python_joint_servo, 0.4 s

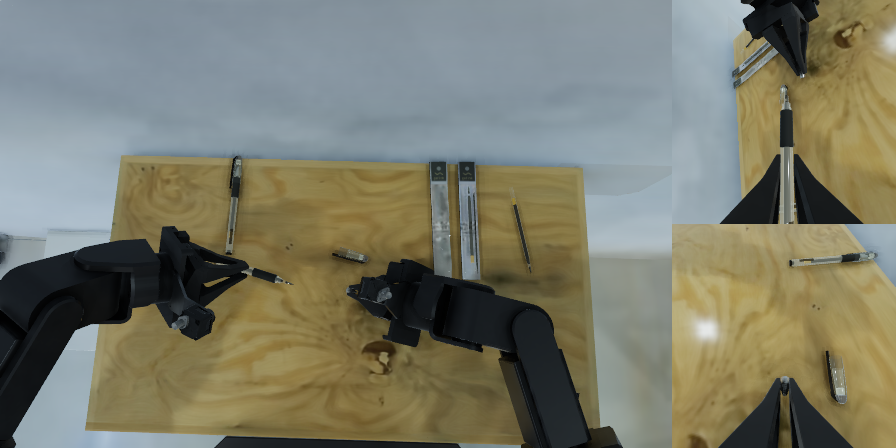R joints -25 12 22 -74 -20 60 39, 446 -14 36, 21 77 -60, 97 -23 5, 6. L joints 39 -39 -41 85 -18 -59 21, 463 137 109, 19 -80 -57, -79 22 -57, 10. Camera 364 10 816, 22 1 -98, 2 -100 0
right.servo_j([-0.441, 0.212, 0.392, -1.290, -0.349, 1.046, 0.680])
right.gripper.move(0.006)
left.servo_j([0.682, -0.679, -0.722, 1.491, -0.310, -1.022, 0.373])
left.gripper.move(0.010)

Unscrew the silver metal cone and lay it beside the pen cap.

right.servo_j([-0.442, 0.178, 0.404, -1.240, -0.358, 1.003, 0.750])
right.gripper.move(0.000)
left.gripper.move(0.000)
